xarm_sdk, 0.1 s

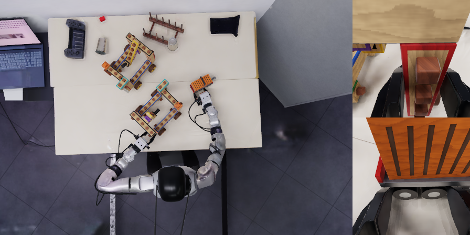R 449 -174 17, 83 34 -44, 37 -93 0, 55. L 232 101 124, 62 -74 -26, -76 -64 0, 31. Camera 240 -24 1505, 5 -1 -100, -9 -100 0
right.set_servo_cartesian([448.9, -174.5, 16.9, -179.9, -64.1, 21.9])
right.set_gripper_position(562)
left.set_servo_cartesian([232.4, 101.3, 124.1, 179.9, -74.7, -49.8])
left.set_gripper_position(321)

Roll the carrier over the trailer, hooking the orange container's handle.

right.set_servo_cartesian([446.9, -157.2, 16.9, -179.7, -64.0, 25.2])
right.set_gripper_position(139)
left.set_servo_cartesian([232.5, 101.4, 124.1, 180.1, -74.7, -49.9])
left.set_gripper_position(0)
